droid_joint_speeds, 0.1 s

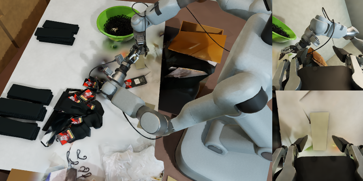R joints 22 76 -103 48 23 10 -55, 588 -152 42, 1 0 -100, 78 63 1, 82. L joints 18 -66 26 -47 -72 28 76, 538 -34 269, -2 -99 11, -62 11 78, 82. Camera 151 695 1192, 24 -45 -86, -87 -49 1

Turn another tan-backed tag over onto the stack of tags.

[0.00, 0.00, 0.00, 0.00, 0.00, 0.00, 0.00, 0.18, -0.06, -0.16, 0.34, 0.34, -0.57, 0.07, 0.23, 0.18]
